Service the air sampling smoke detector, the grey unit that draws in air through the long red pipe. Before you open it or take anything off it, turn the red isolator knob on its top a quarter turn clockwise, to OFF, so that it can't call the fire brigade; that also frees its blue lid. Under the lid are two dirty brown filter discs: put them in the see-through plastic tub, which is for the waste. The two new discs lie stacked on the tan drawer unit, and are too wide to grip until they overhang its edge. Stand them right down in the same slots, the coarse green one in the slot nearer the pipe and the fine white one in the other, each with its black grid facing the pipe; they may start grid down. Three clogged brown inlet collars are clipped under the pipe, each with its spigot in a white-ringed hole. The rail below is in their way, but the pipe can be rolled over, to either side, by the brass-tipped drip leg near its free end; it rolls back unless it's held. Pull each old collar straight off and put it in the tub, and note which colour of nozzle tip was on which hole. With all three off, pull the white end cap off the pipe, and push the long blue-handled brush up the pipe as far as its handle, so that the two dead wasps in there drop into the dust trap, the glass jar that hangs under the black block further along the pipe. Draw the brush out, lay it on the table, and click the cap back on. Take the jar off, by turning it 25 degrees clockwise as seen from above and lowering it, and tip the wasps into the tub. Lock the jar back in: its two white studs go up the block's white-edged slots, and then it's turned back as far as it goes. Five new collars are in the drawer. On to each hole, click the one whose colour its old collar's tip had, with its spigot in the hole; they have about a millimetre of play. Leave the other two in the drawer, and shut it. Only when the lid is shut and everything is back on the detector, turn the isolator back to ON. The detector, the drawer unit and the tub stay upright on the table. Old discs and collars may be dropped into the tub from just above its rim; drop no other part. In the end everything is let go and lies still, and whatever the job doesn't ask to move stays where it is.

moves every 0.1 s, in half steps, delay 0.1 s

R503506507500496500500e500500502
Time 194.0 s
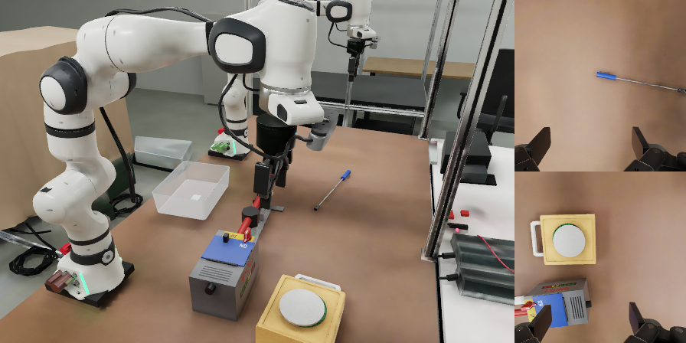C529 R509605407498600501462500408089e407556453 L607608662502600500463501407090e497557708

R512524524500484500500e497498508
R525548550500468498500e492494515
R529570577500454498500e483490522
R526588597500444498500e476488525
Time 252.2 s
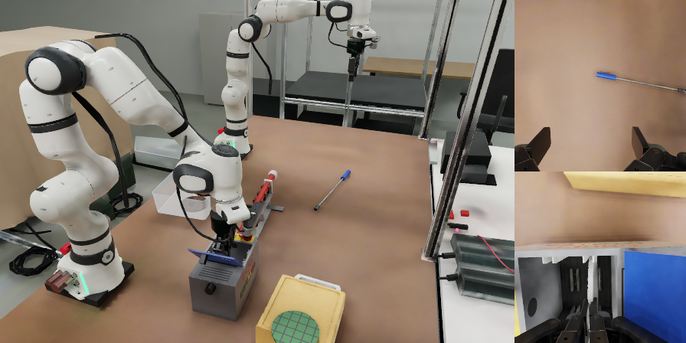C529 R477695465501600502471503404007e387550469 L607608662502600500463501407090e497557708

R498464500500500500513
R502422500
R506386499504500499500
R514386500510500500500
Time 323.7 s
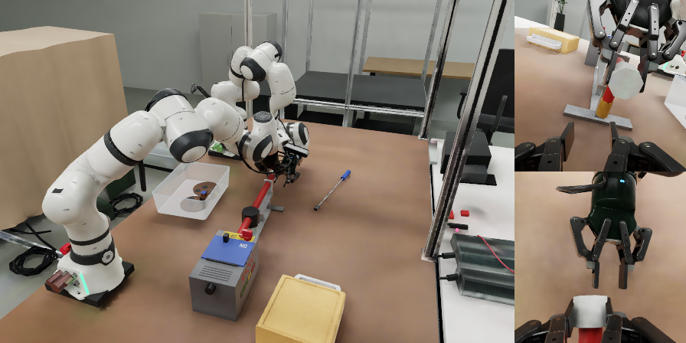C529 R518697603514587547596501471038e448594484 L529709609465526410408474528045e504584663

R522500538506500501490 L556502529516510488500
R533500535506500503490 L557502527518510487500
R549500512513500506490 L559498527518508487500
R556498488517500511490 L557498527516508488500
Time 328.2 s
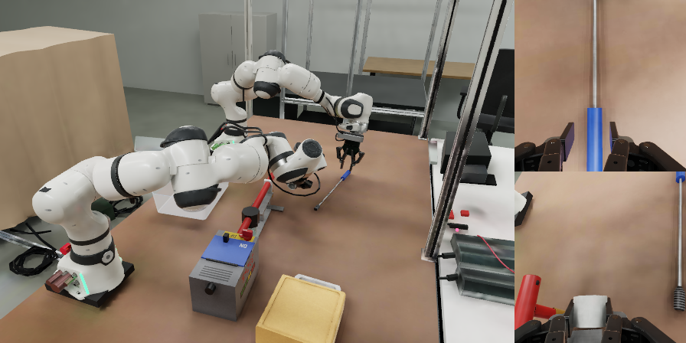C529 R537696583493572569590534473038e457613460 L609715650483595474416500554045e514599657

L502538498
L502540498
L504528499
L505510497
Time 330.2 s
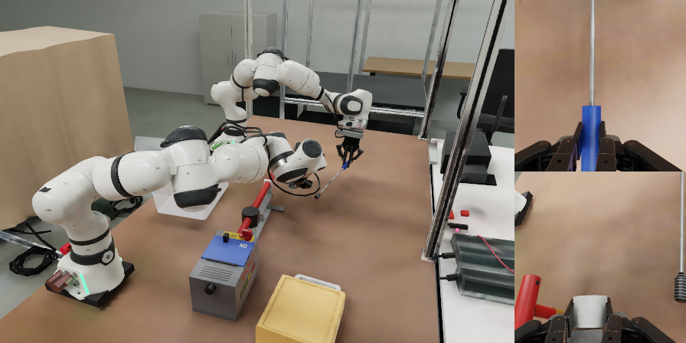C529 R537696583493572569590534473038e457613460 L609709650483595474416500554022e512596658

hold
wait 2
L477496515500496500490
L453490527500494500490
L436486535498494498490
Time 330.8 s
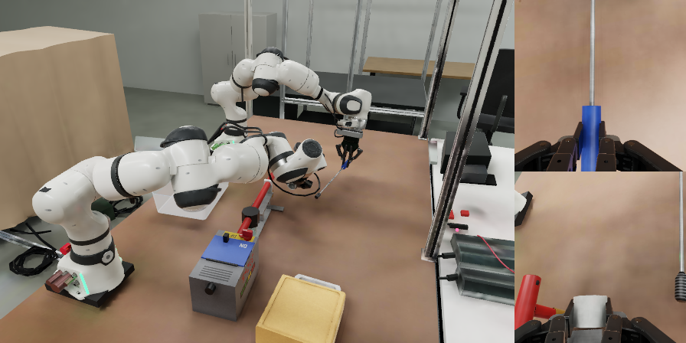C529 R537696583493572569590534473038e457613460 L605709653483595473414499552022e509594658

L439486531498494498490
L443490532500494500490
L444490532500494500490
L444488532500494500490
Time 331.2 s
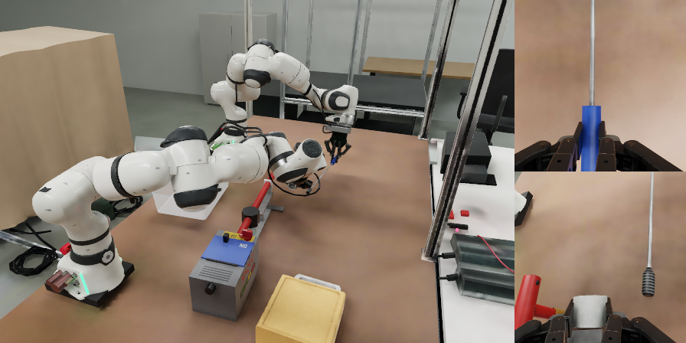C529 R537696583493572569590534473038e457613460 L594706659485595472412500548022e501586658

L442488534500494500490
L442488534500496500490
L442486534500496498490e457454528
L440488533500494498490e457454532
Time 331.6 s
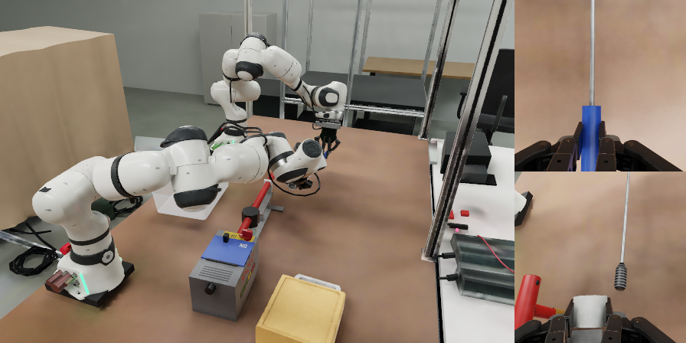C529 R537696583493572569590534473038e457613460 L583704666486595471410500544022e492579661

L440488533500494500490
L442488534502494500490
L444488532502494500490
L441488531500494500490
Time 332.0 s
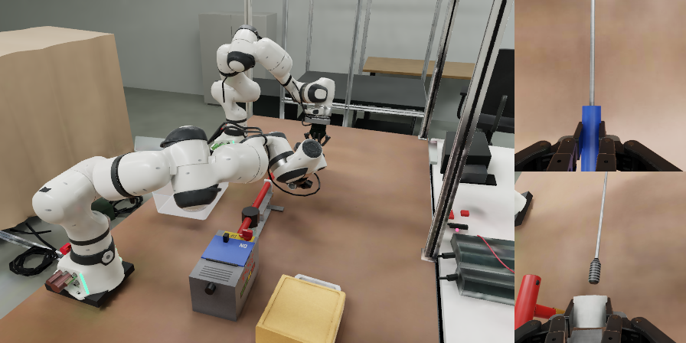C529 R537696583493572569590534473038e457613460 L570701673489595471408501538022e482572667

L442488536500496500490
L444486536500496500490
L443488532500494500490
L465494519
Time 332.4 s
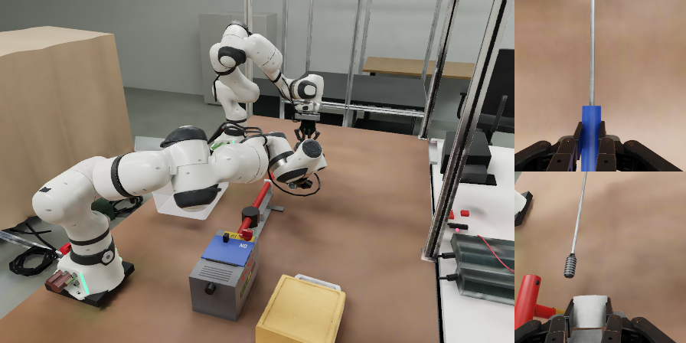C529 R537696583493572569590534473038e457613460 L558699681490595470406501534022e472569669

L469494515502498500490
L471492518500496500490
L462492522e461502502
L476498510
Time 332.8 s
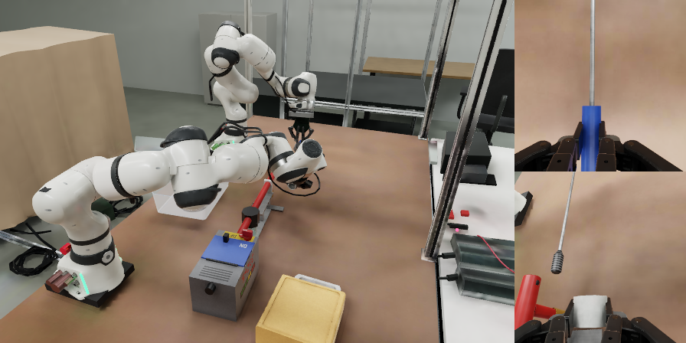C529 R537696583493572569590534473038e457613460 L551697684491595470405501531022e465569669

L485496508
L486496512502498500490
L480496513
L482498509
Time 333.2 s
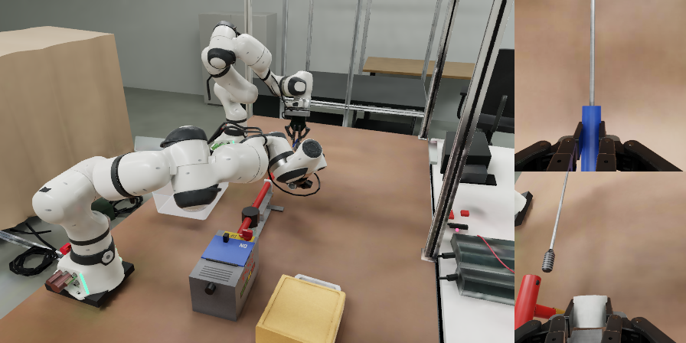C529 R537696583493572569590534473038e457613460 L548697686491595470405501531022e461570669

L485498508500498500490
L487498508
L485498508
L487498506
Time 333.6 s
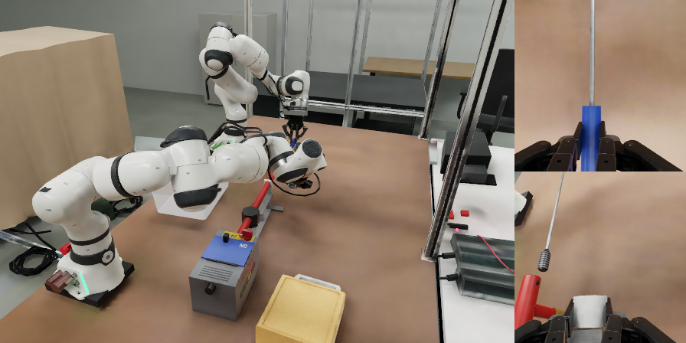C529 R537696583493572569590534473038e457613460 L546696687492595470404501529022e458571668

L493498505
hold
hold
hold
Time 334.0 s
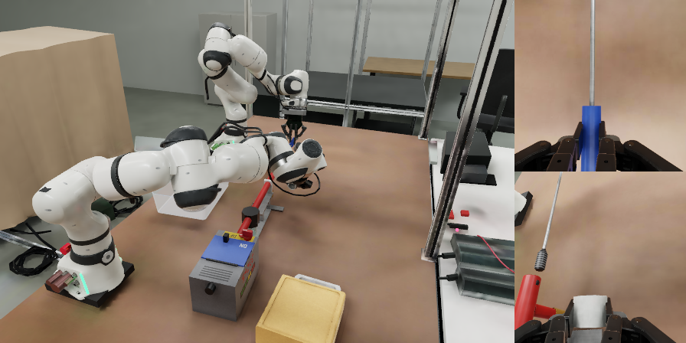C529 R537696583493572569590534473038e457613460 L545696688492595470404501529022e455571668

hold
L492496497
L485492492
L487494492
L494498497
hold
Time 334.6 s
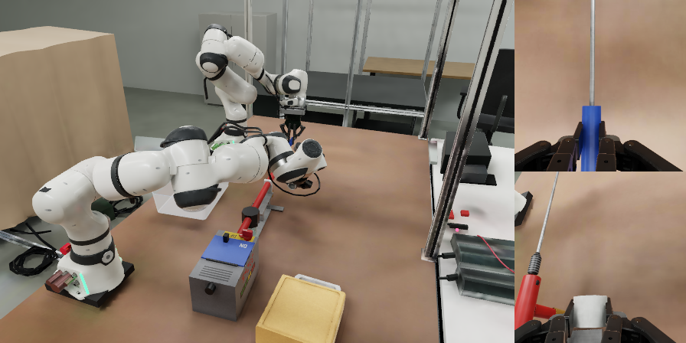C529 R537696583493572569590534473038e457613460 L543695687491595470405501530022e452573667

hold
hold
L497502491
L496502487
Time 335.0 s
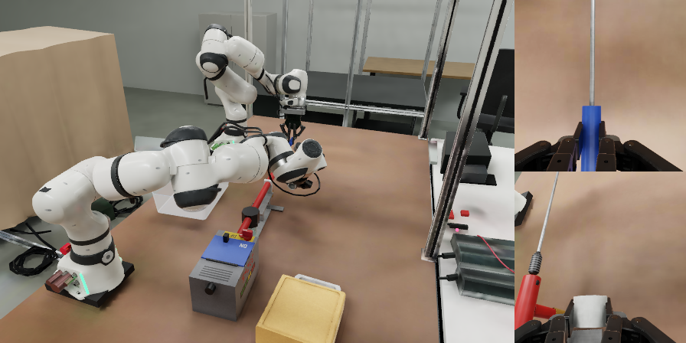C529 R537696583493572569590534473038e457613460 L543695687491595470405501530022e452573668

L496502485
L496502489
L496500489
L496500489
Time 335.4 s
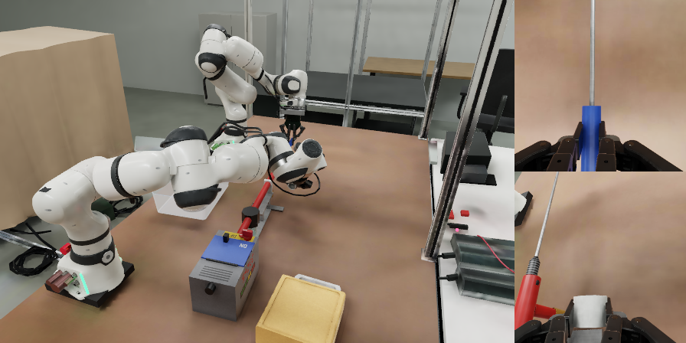C529 R537696583493572569590534473038e457613460 L542695684491595470405501530022e451573668

L497502491
hold
hold
hold
